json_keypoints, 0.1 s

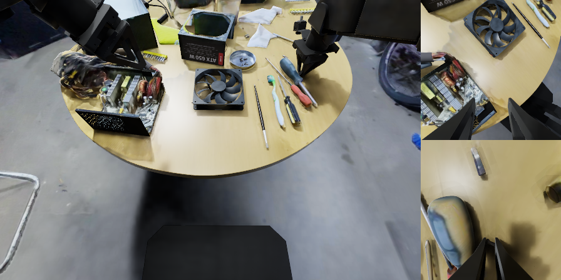R 685 -254 12, 0 0 -100, 25 -97 0, 11. L 522 169 178, 17 -45 -88, -68 -69 23, 39. Base. Camera 219 25 407, 50 0 -87, 0 -100 0
{"right": {"points": [684.2, -253.6, 132.2, 680.8, -238.9, 12.1, 688.7, -268.8, 12.2]}, "left": {"points": [502.1, 223.3, 282.8, 501.9, 148.5, 184.4, 542.3, 189.4, 171.0]}, "base": [0.0, 0.0, 0.000]}

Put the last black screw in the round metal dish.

{"right": {"points": [681.2, -247.1, 138.0, 677.5, -238.1, 18.0, 682.9, -257.3, 18.1]}, "left": {"points": [502.2, 223.2, 282.8, 501.6, 147.9, 184.5, 542.9, 189.7, 170.8]}, "base": [0.0, 0.0, 0.001]}
